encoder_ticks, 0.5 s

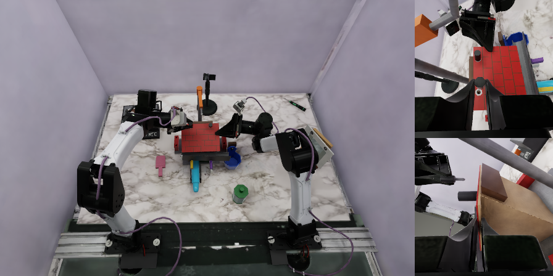R joints 14 128 68 73 -69 76, 407 -26 160, 11 99 8, 44 2 -90, 5. L joints -11 95 79 -25 63 64, 385 90 243, 15 -94 -31, -91 -1 -42, 14. Camera -158 45 954, 56 -2 -83, -2 -100 2
2206,3510,2822,2883,1259,2914,5,1918,3132,2951,1761,2768,2777,14

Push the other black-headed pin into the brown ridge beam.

2206,3510,2822,2883,1259,2914,0,1916,3135,2943,1784,2728,2770,0
